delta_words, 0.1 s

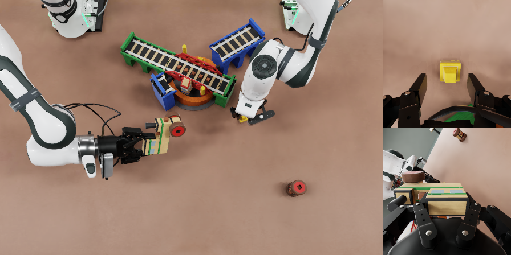R -144 887 252, 93 34 16, -20 81 -55, 64. L 192 1017 410, 1 100 0, -94 1 -35, 58. Camera 1059, -1 94 33, 100 1 0

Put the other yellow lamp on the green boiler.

R right 0 close 40 L left 4 down 23 near 3 tipleft 1 close 1
